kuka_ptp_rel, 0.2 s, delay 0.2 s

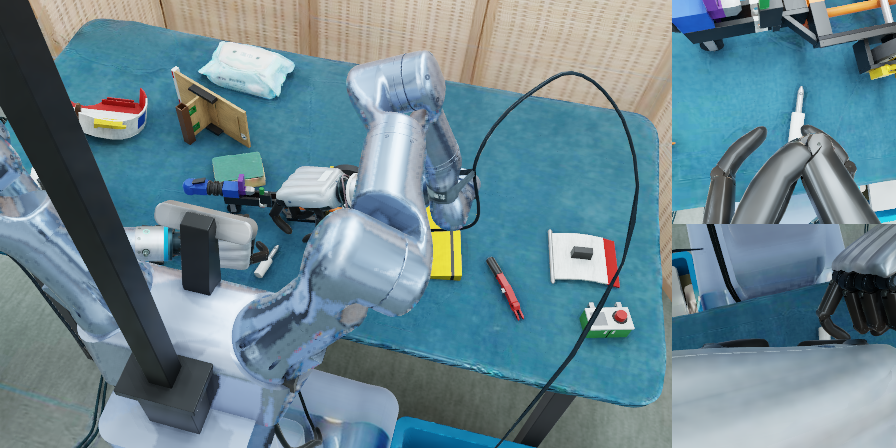R joints 97 -90 -55 -91 -77 89 -343, 264 -46 140, -47 16 -87, 22 97 5, 22, tips -7 98 112, -25 116 139, -25 80 84, -39 82 69, -57 80 62. L joints -36 -97 9 -85 109 61 86, 265 49 76, 43 -13 -89, -7 -99 11, 30, tips 27 93 115, 56 117 140, 46 80 85, 53 84 62, 67 80 48. Camera -353 -277 1058, 57 15 -80, 27 -96 1

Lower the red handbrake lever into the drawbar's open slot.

R: PTP_REL {A1 0.00, A2 0.04, A3 0.06, A4 0.01, A5 0.00, A6 -0.06, A7 0.01}
R: GRIP(29.0)
L: PTP_REL {A1 -0.40, A2 -1.56, A3 0.80, A4 2.54, A5 1.10, A6 -0.13, A7 0.33}
L: GRIP(36.8)
